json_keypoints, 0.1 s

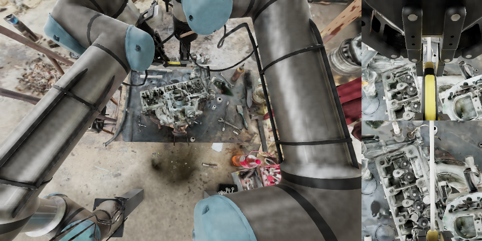R 631 -47 370, -1 2 -100, -100 1 1, 18. L 631 22 366, 0 -48 -87, -100 0 0, 18. Camera 256 -36 792, 31 -1 -95, 2 -100 2
{"right": {"points": [632.6, -49.5, 489.8, 649.8, -46.8, 369.6, 612.2, -46.7, 370.1]}, "left": {"points": [630.3, 79.9, 471.3, 611.6, 21.7, 366.2, 650.1, 21.8, 366.4]}}

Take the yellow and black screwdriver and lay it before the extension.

{"right": {"points": [632.8, -53.8, 497.1, 669.0, -51.3, 376.6, 593.3, -50.9, 377.7]}, "left": {"points": [629.3, 80.0, 471.4, 619.9, 21.8, 366.4, 639.9, 21.8, 366.5]}}
